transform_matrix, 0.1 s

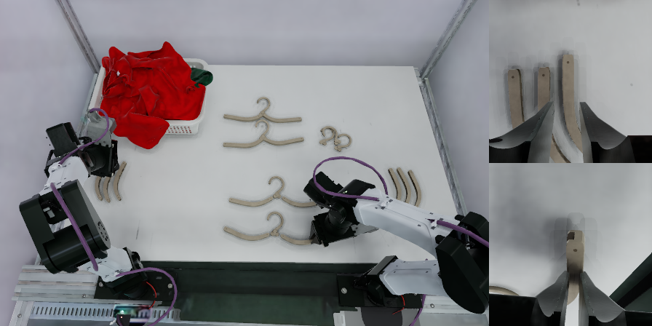R 126 -156 26, -1 0 -100, -97 -26 1, 11. L 324 418 64, 66 -14 -74, -22 -98 0, 25. Camera -156 15 947, 48 2 -87, 3 -100 -1
right matrix: 0.261 -0.965 -0.008 0.126 -0.965 -0.261 -0.003 -0.156 0.001 0.009 -1.000 0.026; gripper: 0.011
left matrix: 0.719 -0.218 0.660 0.324 -0.164 -0.976 -0.144 0.418 0.676 -0.005 -0.737 0.064; gripper: 0.025

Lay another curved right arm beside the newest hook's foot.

right matrix: 0.252 -0.968 -0.004 0.126 -0.968 -0.252 0.006 -0.156 -0.007 0.003 -1.000 0.019; gripper: 0.000
left matrix: 0.725 -0.215 0.654 0.323 -0.160 -0.977 -0.143 0.417 0.670 -0.001 -0.742 0.062; gripper: 0.024
